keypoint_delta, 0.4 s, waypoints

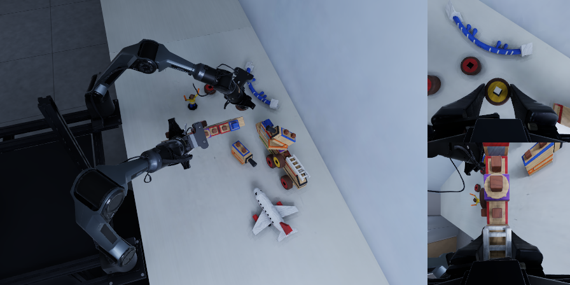R -101 973 664, 7 73 68, 29 64 -71, 31. L 110 1062 905, 37 87 32, 74 -7 -67, 51. Camera 1129, 0 83 56, 100 0 0

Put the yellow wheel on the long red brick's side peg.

R500500500504509490496492509 L458422472521483472538510451
